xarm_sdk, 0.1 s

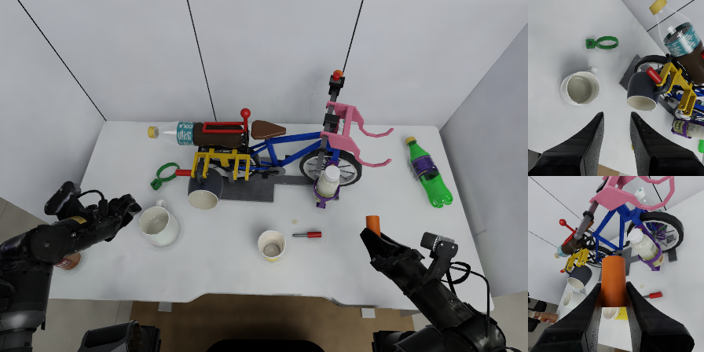R 192 -205 278, 82 45 -35, 14 -75 -64, 23. L 236 290 265, 59 -18 -79, 46 -72 52, 28. Camera 1 -6 850, 49 2 -87, 3 -100 -1
right.set_servo_cartesian([191.7, -205.2, 278.1, -118.3, -43.1, -41.0])
right.set_gripper_position(198)
left.set_servo_cartesian([236.4, 290.5, 264.9, 146.7, -20.1, 45.3])
left.set_gripper_position(236)

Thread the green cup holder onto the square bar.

right.set_servo_cartesian([180.7, -231.0, 277.2, -131.4, -52.2, -31.9])
right.set_gripper_position(80)
left.set_servo_cartesian([260.2, 293.2, 256.6, 144.4, -9.6, 52.9])
left.set_gripper_position(230)
